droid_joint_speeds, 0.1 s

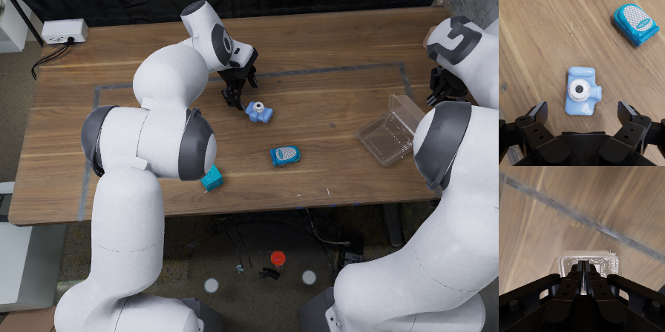R joints -15 14 -16 -119 19 131 -23, 519 -509 176, 8 16 -98, -90 -42 -14, 1. L joints -16 44 2 -86 -31 119 77, 633 -6 83, -22 -38 -90, -87 49 1, 85. Camera -40 21 1085, 40 -1 -91, -7 -100 -2

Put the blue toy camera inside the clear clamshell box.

[0.00, 0.00, 0.00, 0.00, 0.00, 0.00, 0.00, 1.00, 0.00, 0.05, -0.02, 0.03, 0.02, 0.00, 0.05, 0.00]
